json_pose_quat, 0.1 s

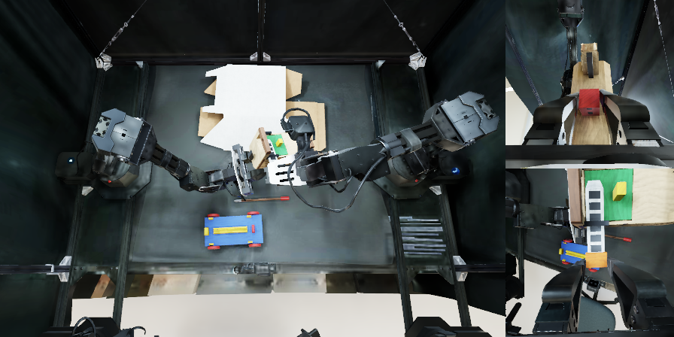R -101 -37 297, 23 36 -90, 22 -92 -32, 26. L -25 -26 179, 22 -93 29, 97 23 -1, 22. Camera -315 26 1022, 30 0 -95, 0 -100 0
{"right": {"position": [-0.101, -0.037, 0.297], "rotation": [0.175, -0.971, -0.088, -0.134], "gripper": 0.026}, "left": {"position": [-0.025, -0.026, 0.179], "rotation": [0.626, 0.369, 0.471, -0.501], "gripper": 0.022}}

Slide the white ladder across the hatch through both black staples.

{"right": {"position": [-0.084, -0.031, 0.298], "rotation": [0.178, -0.971, -0.081, -0.139], "gripper": 0.000}, "left": {"position": [-0.029, -0.026, 0.179], "rotation": [0.624, 0.373, 0.466, -0.503], "gripper": 0.000}}
